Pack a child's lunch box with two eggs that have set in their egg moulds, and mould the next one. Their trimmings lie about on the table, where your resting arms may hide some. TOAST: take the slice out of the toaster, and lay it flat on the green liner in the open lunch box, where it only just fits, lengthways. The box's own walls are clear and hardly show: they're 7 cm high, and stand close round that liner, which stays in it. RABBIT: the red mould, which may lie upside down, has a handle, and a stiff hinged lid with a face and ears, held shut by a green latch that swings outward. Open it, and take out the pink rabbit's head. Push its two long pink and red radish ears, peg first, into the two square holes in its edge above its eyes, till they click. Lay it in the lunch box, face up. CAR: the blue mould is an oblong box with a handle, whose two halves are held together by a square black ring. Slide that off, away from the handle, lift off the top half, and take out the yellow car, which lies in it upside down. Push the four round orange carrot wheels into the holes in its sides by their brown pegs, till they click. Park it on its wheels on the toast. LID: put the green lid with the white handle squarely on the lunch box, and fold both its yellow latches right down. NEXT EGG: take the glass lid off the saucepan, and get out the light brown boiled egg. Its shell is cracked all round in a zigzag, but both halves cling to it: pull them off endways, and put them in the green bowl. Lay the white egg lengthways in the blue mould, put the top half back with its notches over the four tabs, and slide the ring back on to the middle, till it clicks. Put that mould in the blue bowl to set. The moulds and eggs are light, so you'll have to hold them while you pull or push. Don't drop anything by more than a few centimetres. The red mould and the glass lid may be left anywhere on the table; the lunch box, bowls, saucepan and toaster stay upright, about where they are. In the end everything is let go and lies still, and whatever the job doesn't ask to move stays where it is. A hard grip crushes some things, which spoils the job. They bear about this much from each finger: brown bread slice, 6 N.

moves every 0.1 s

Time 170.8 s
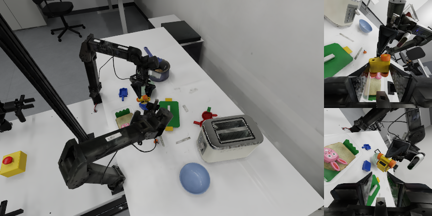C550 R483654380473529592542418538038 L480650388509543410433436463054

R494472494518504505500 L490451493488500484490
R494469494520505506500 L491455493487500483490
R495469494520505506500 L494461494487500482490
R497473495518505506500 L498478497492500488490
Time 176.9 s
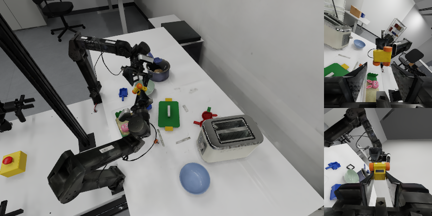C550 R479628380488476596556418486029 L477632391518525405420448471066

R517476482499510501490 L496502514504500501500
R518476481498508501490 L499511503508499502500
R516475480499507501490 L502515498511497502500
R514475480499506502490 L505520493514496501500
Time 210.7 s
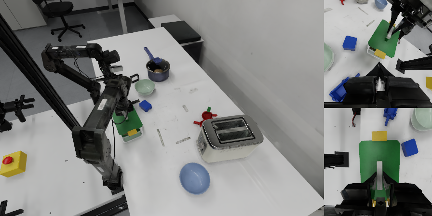C550 R454670379488597523590501544014 L437666414531571437438465430000

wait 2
R500506500501499500490
R500512501
R500513501
R500511502
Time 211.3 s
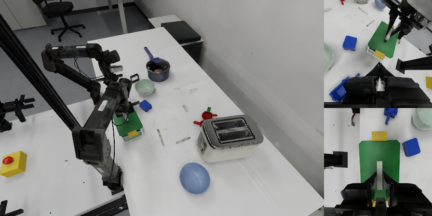C550 R453673379488596523589501545014 L437666414531571437438465430000

R500510501
R500510501
R500509501
R500509501
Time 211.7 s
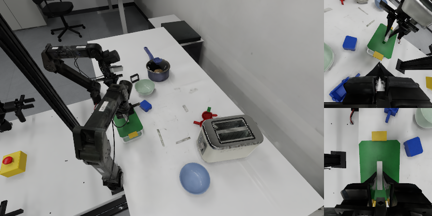C550 R453676379488596523589501545014 L437666414531571437438465430000

R500508501
R500506501
R500504501
R500504501
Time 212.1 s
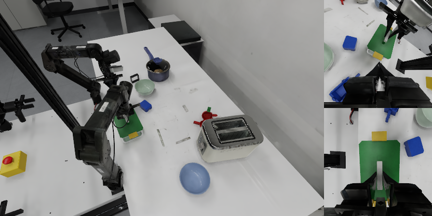C550 R453677379487596524589501545014 L437666414531571437438465430000

R500504501
R500504501
R500504501
R500504501
R500503501
R501503501
R501503501500500499520 L505510490
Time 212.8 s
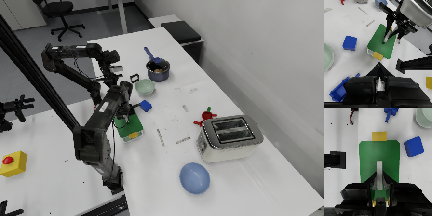C550 R453677379487596524589501545014 L437666414531571437438465430000

R501503501500500499520 L510521481
R502488496500500499516 L514526476
R504471490501500500500 L517524477500497499500
R503474491 L513514485500497498500
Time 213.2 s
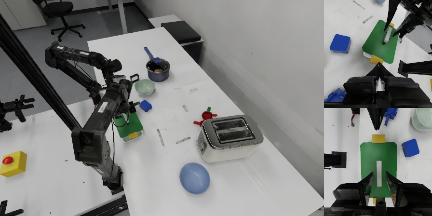C550 R454672379488596527589499545032 L440675405529572437437465430000

R508486481504500503500 L509505495500497498500
R512494470507500505500 L504500499
R514492469509500505500 L502500500
R512497471509498505500
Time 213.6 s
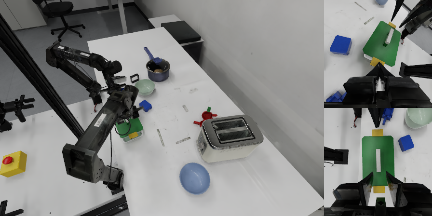C550 R459669369484592535590499544033 L441676404531572438438466429000

R512504470508498505500
R511506471508498505500
R506502481506498504500
R504504486506498503500
